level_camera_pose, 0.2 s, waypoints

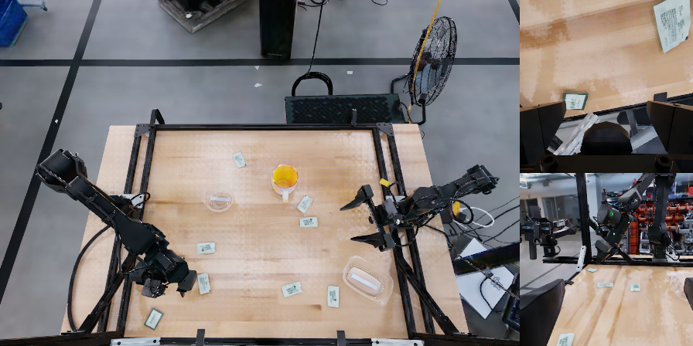R 237 834 233, -98 -5 -22, -22 3 98, 80. L -272 975 68, 2 86 -52, 98 -13 -16, 80. Camera 1049, -1 91 42, 100 1 0
R559708308402495478478503598080 L432744267502586448598487484080

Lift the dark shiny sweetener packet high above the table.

L426748262485586451594496466080
